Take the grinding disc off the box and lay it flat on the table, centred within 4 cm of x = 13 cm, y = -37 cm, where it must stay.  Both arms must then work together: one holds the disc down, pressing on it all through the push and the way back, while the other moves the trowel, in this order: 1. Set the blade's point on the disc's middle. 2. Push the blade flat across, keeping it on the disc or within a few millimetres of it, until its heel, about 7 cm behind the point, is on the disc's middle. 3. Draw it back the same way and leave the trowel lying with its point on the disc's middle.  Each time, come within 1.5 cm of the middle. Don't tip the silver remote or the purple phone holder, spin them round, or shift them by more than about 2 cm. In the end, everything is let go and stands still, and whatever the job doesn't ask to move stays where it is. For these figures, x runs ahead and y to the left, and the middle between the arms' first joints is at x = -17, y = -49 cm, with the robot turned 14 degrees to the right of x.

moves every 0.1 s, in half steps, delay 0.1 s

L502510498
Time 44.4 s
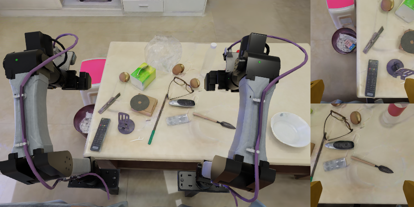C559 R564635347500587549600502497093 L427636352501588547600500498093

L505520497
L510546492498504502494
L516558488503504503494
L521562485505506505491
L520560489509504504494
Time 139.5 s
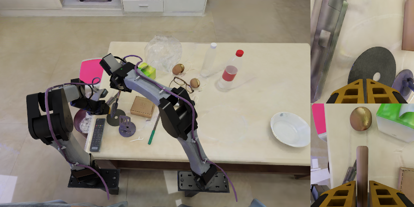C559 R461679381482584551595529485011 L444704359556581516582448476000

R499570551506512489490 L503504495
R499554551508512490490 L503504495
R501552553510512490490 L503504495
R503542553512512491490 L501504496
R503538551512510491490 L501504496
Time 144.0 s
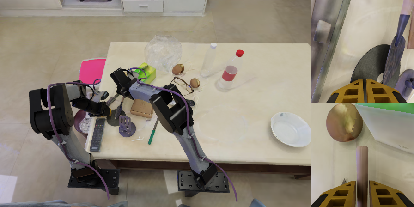C559 R463699392479576562591538484011 L445707358559581509580444481000

R502490518511506502500 L490520502498502509500
R504496518509506502500 L488520503500502508500
R504502518508506500500 L488520503500502508500
R504506518506506501500 L490520502500502508500
R504506518506504501500 L490520502498502509500
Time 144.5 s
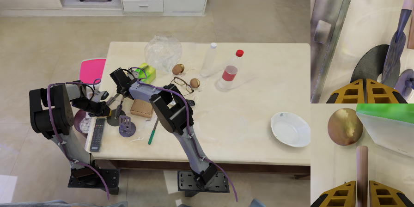C559 R463699393481575563591538483011 L445707358559580509580444481000

R501506516504504501500 L490520500498502509500
R501504516504504501500 L490520502498502509500
R501504516504504501500 L488520503500502508500
R501504516506504501500 L488520503500502508500
R501504516504504501500 L490520502500502508500
R501504516504504501500 L490520502500502508500
R501504516504504501500 L490520502498502509500
R501504516506504501500 L490520500498502509500
R501504516504504501500 L490520500498502509500
R501504514504504501500 L490520502500502508500
R501504514504504501500 L490520502500502508500
R501504514504504501500 L490520502500502508500
R494502510505502503500 L490520500498502509500
R489502505505502503500 L490520500498502509500
R484502501505502503500 L490520500498502509500
R479504498505502505500 L490520502500502508500
R481502498505502503500 L490520502500502508500
R482504500503502505500 L488520503500502508500
R481506496503502505500 L490520500498502509500
R481510496503502503500 L490520500498502509500
R481516496 L490520500498502509500
R481514496 L490520502500502508500
R483514496 L490520502500502508500
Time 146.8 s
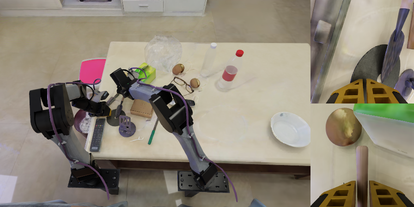C559 R463700393481575563591538483011 L445707358559580509580444481000

R483512496 L488520503500502508500
R483512496 L490520502498502509500
R483512496 L490520500498502509500
R483512496 L490520500498502509500
R483512496 L490520502500502508500
R485510495 L488520503500502508500
R489506494 L488520503500502508500
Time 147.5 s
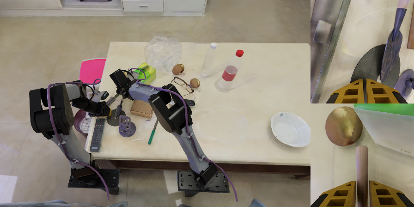C559 R462701394481574564591538483011 L445707358559580509580444481000

R492502493 L490520502500502508500
R499500494 L490520500498502509500
R504498499 L490520500498502509500
R506498501 L490520500498502509500
R508498500 L490520502500502508500
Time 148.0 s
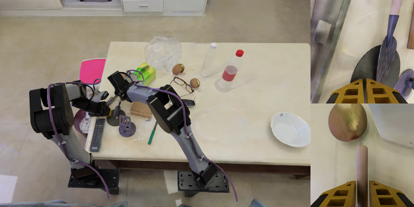C559 R460702393480574565590539483011 L445707358559580509580444481000

R508498500 L488520503500502508500
R508498500 L490520502500502508500
R508498500 L490520502500502508500
R508498500 L490520500498502509500
R508498500 L490520500498502509500
R506498501 L490520500498502509500
R515498505501504496500 L490520502500502508500
R524496507502508491500 L488520503500502508500
R526498507502508489500 L488520503500502508500
R528500504502508489500 L490520500498502509500
R526504496497506488500 L490520500498502509500
R527508492495504487500 L490520500500502508500
R518512480495502485500 L488520503500502508500
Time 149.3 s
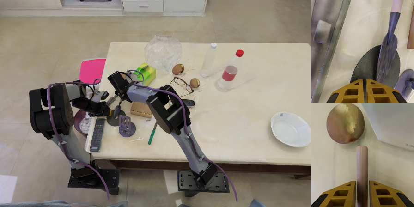C559 R461702393483573566590538481011 L445707358559580509580444481000

R509514467492498483500 L490520502500502508500
R503518456489494480500 L490520500498502509500
R494522444487490480500 L490520500498502509500
R491522441485488481500 L490520500498502509500
R495520448488490482500 L490520502500502508500
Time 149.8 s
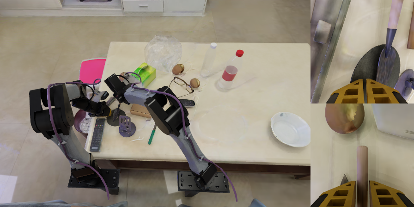C559 R458703387485575564593533483011 L445707358559580509580444481000

R506516462488494484500 L488520503500502508500
R512514469490494484500 L488520503500502508500
R512514473491496486500 L490520500498502509500
R510512473491494486500 L490520500498502509500
R511510475491496488500 L490520502500502508500
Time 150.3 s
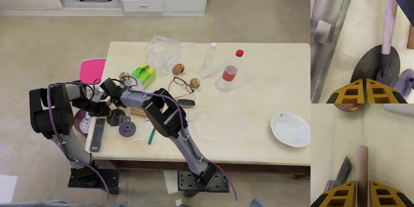C559 R456704383486577562594530485011 L445707358559580509580444481000

R511510477493496487500 L488520503500502508500
R512510479493496487500 L488520503500502508500
R509504486496496491500 L490520500498502509500
R506502490496496493500 L490520500498502509500
R507502492497496495500 L490520502500502508500
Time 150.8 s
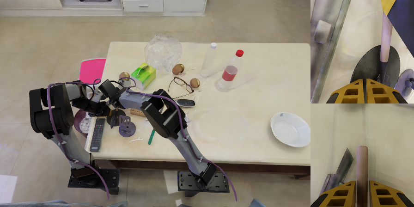C559 R455705380486578561595528486011 L445707358559580509580444481000

R509502494497498495500 L488520503500502508500
R509502496497498495500 L488520503500502508500
R511502495496498493500 L490520500498502509500
R509502496496498493500 L490520500498502509500
R509502496497498495500 L490520502500502508500
R509502496497498495500 L488520503500502508500
R509502496497498495500 L488520503500502508500
R509502496497498495500 L490520500498502509500
R509502496497498495500 L490520500498502509500
R509502496497498495500 L490520502500502508500
R509502496497498495500 L488520503500502508500
R509502496497498495500 L490520502500502508500
R517498513501502496500 L490520500498502509500
R525494531506506499500 L490520500498502509500
R526488541508508500500 L490520500498502509500
R532488550511512502500 L490520502500502508500
R536482560515514505500 L488520503500502508500
R530480563518516506500 L490520502500502508500
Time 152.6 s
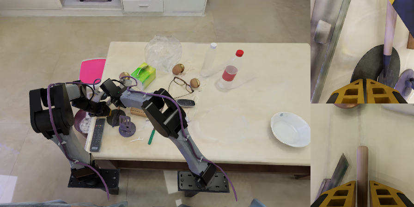C559 R459705384489578562595526484011 L445707358559580509580444481000

R524476564520516508500 L490520500498502509500
R520476561521514510500 L490520500498502509500
R512478553519512510500 L490520500498502509500
R511478551519512510500 L490520502500502508500
R508478547519510510500 L488520503500502508500
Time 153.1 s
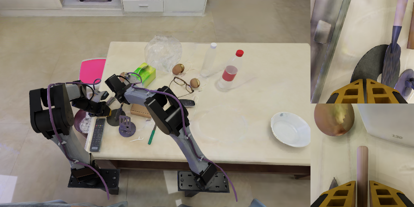C559 R463703390492575566594528480011 L445707358559580509580444481000

R508480543519510510500 L488520503500502508500
R507480541516510509500 L490520500498502509500
R509482539514510509500 L490520500500502508500
R500486529512506508500 L490520502500502508500
R493486524512504508500 L490520502500502508500
